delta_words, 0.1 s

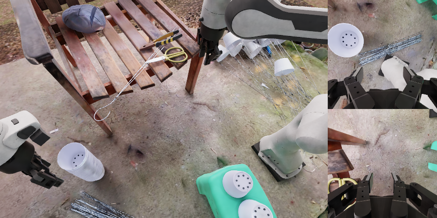R 153 499 491, 1 100 2, 36 1 -93, 34. L -309 526 81, 20 97 -16, 76 -26 -59, 73. Camera 969, 0 88 48, 100 0 0

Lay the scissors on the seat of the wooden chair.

R right 26 near 11 tipnear 1 tipleft 1 close 1 L right 0 open 1
